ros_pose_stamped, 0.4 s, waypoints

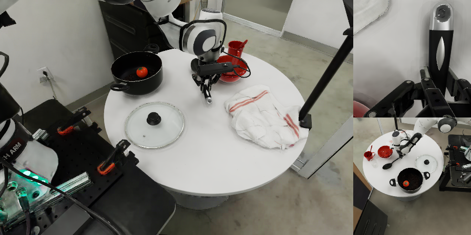R 692 -76 25, -2 -2 -100, -72 70 0, 25. Camera 66 -430 648, 49 43 -76, 62 -78 -4
pose: {position: {x: 0.6917, y: -0.0761, z: 0.0252}, orientation: {x: 0.388, y: -0.922, z: 0.005, w: 0.013}}
gripper: {position: 0.0253}

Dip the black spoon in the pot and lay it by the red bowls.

pose: {position: {x: 0.6964, y: -0.0751, z: 0.0158}, orientation: {x: 0.380, y: -0.925, z: -0.002, w: 0.003}}
gripper: {position: 0.0001}
